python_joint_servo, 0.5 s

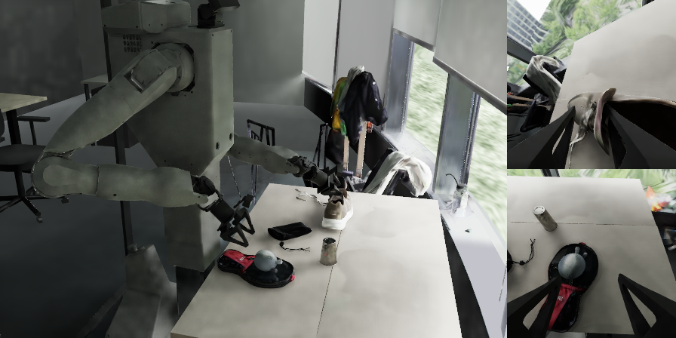R joints 40 -49 15 132 -49 -24 -36, 316 -234 164, 71 10 -70, 13 -99 -1, 89. L joints -15 24 -11 -107 20 45 -44, 486 365 122, 65 52 -55, 22 -83 -52, 47. Torso joints -170. Base. Camera 826 -1558 910, -33 88 -34, 94 35 0
right.servo_j([0.691, -0.856, 0.263, 2.310, -0.859, -0.419, -0.622])
right.gripper.move(0.089)
left.servo_j([-0.268, 0.416, -0.196, -1.859, 0.344, 0.785, -0.763])
left.gripper.move(0.047)
torso.move(-0.170)
base.move(0.000, 0.000, 0.000)

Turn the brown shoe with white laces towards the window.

right.servo_j([0.906, -0.993, 0.017, 2.359, -0.959, -0.353, -0.565])
right.gripper.move(0.090)
left.servo_j([-0.269, 0.396, -0.185, -1.860, 0.313, 0.793, -0.735])
left.gripper.move(0.048)
